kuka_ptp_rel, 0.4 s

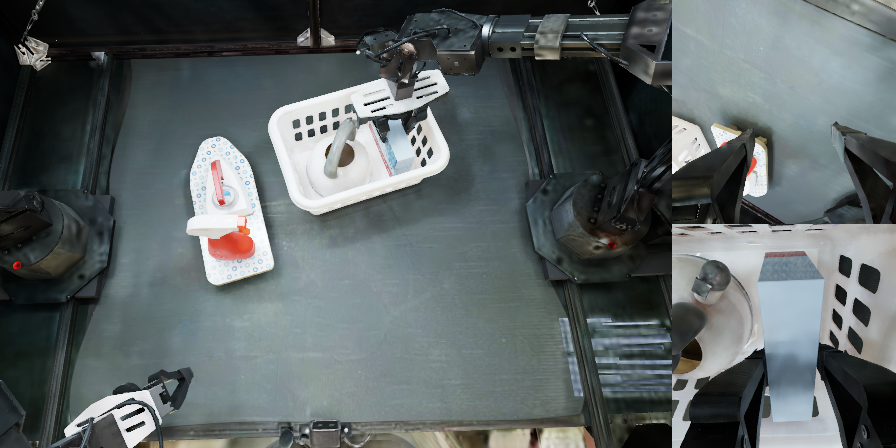R joints -28 9 16 1 64 46, 161 -133 90, -1 0 -100, 29 -96 0, 30. L joints -61 10 19 29 72 -7, -238 219 100, 36 -35 -87, -29 84 -46, 62. Camera -250 -13 773, 34 -2 -94, -4 -100 1

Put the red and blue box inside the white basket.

R: PTP_REL {A1 0.05, A2 0.91, A3 0.87, A4 0.00, A5 -1.79, A6 0.02}
R: GRIP(25.3)
L: GRIP(62.0)
